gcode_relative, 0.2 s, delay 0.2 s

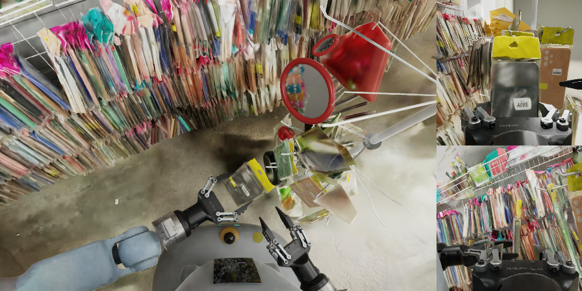R 198 -97 682, 87 50 0, 47 -82 -34, 52. L 275 -38 650, 49 -85 -22, -87 -50 0, 83. Camera 187 30 1536, 22 -1 -98, -3 -100 0

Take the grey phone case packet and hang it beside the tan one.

T1 G91 G1 X17.8 Y9.9 Z3.1 A0.7 B-0.3 C-0.1 S42.9
T2 G91 G1 X0.0 Y0.1 Z-0.5 A0.0 B0.0 C0.0 S58.5
